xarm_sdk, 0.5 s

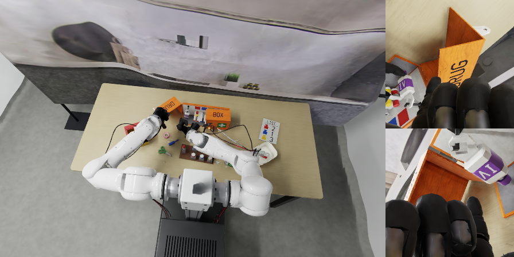R 545 97 83, 90 -29 -33, -30 -95 2, 64, tips -64 -124 188, -46 -205 192, -25 -129 97, -21 -133 86, 2 -125 79. L 476 248 165, 7 -1 -100, 100 -5 7, 67, tips -62 106 201, -36 189 202, -20 121 109, -9 124 99, 0 122 84. Camera -181 10 1372, 46 3 -89, 10 -100 1
right.set_servo_cartesian([545.1, 97.5, 82.6, 177.1, -70.9, -14.6])
right.set_gripper_position(576)
right.move_thumb(-63.8, -124.1, 187.7)
right.move_index(-45.8, -204.9, 191.7)
right.move_middle(-25.4, -128.9, 97.4)
right.move_ring(-20.9, -133.5, 86.4)
right.move_little(2.0, -124.6, 79.2)
left.set_servo_cartesian([476.4, 247.9, 164.6, 176.1, 0.4, 87.0])
left.set_gripper_position(590)
left.move_thumb(-62.0, 106.1, 200.7)
left.move_index(-36.0, 188.6, 202.4)
left.move_middle(-20.4, 121.2, 109.5)
left.move_ring(-8.7, 123.6, 99.0)
left.move_little(-0.5, 121.5, 84.3)

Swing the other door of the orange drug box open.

right.set_servo_cartesian([473.3, 15.6, 90.4, 193.4, -52.5, -47.5])
right.set_gripper_position(613)
right.move_thumb(-65.1, -123.1, 187.6)
right.move_index(-46.9, -206.0, 191.7)
right.move_little(2.1, -124.6, 79.3)
left.set_servo_cartesian([476.2, 247.9, 164.3, 176.1, 0.4, 87.1])
left.set_gripper_position(599)
left.move_thumb(-61.4, 106.2, 200.9)
left.move_index(-35.7, 188.3, 202.3)
